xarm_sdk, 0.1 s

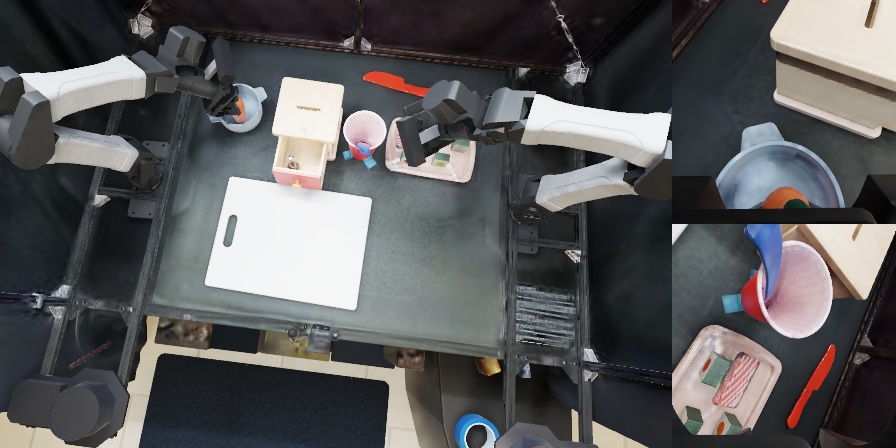R 153 -190 156, 37 46 -81, 73 40 56, 59. L 195 268 58, 21 -66 -72, -94 -33 2, 33. Camera -294 -23 954, 23 1 -97, 9 -100 1
right.set_servo_cartesian([153.4, -190.1, 155.7, 145.4, -10.8, 126.4])
right.set_gripper_position(680)
left.set_servo_cartesian([194.8, 267.6, 58.0, 178.6, -43.7, -69.9])
left.set_gripper_position(378)

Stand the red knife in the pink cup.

right.set_servo_cartesian([182.3, -199.6, 152.6, 148.1, -24.2, 121.1])
right.set_gripper_position(682)
left.set_servo_cartesian([198.0, 264.6, 62.7, 179.4, -45.0, -71.5])
left.set_gripper_position(0)
